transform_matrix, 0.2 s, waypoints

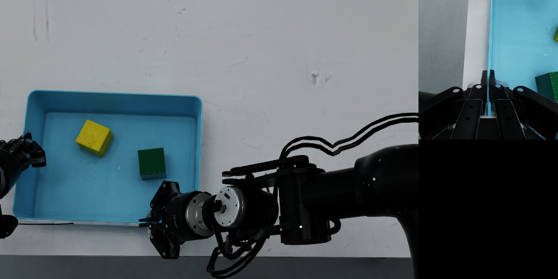R 241 150 94, 0 61 -79, 100 0 0, 5. L 395 374 94, 61 -8 -79, 7 100 -5, 4. Camera 144 42 1056, 25 0 -97, -1 -100 0
right matrix: 0.002 1.000 0.003 0.241 0.794 -0.003 0.608 0.150 0.608 0.001 -0.794 0.094; gripper: 0.005
left matrix: -0.793 0.068 0.606 0.395 0.020 0.996 -0.084 0.374 -0.609 -0.055 -0.791 0.094; gripper: 0.004

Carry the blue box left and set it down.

right matrix: 0.003 1.000 -0.006 0.237 0.789 0.001 0.614 0.153 0.614 -0.007 -0.789 0.088; gripper: 0.000
left matrix: -0.790 0.080 0.608 0.396 0.032 0.996 -0.088 0.374 -0.612 -0.050 -0.789 0.088; gripper: 0.000
